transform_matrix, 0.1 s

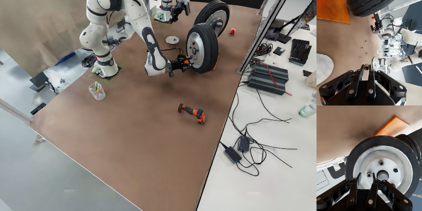R 620 -258 160, 66 75 -3, -68 62 40, 42. L 277 66 232, -11 -89 -45, -9 -44 89, 21. Camera 853 -1130 863, -29 48 -83, 87 50 -2
right matrix: -0.318 -0.679 0.661 0.620 0.244 0.616 0.749 -0.258 -0.916 0.400 -0.030 0.160; gripper: 0.042
left matrix: 0.990 -0.089 -0.111 0.277 -0.140 -0.441 -0.887 0.066 0.030 0.893 -0.449 0.232; gripper: 0.021

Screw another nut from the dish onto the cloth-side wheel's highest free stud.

right matrix: 0.131 -0.729 0.671 0.614 -0.133 0.658 0.741 -0.259 -0.982 -0.186 -0.011 0.170
left matrix: 0.998 -0.023 -0.052 0.280 -0.056 -0.225 -0.973 0.039 0.011 0.974 -0.226 0.260; gripper: 0.000
